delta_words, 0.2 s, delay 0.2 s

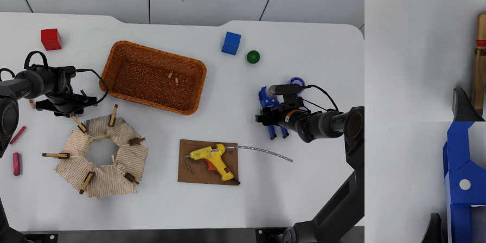R 342 845 394, -8 83 56, 99 0 14, 60. L -256 850 373, -1 100 7, 99 0 13, 26. Camera 862, 7 92 38, 100 -7 0

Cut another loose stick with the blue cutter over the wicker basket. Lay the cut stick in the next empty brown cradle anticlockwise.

R right 0 tipaway 0 close 16 L down 1 tipaway 0 close 26
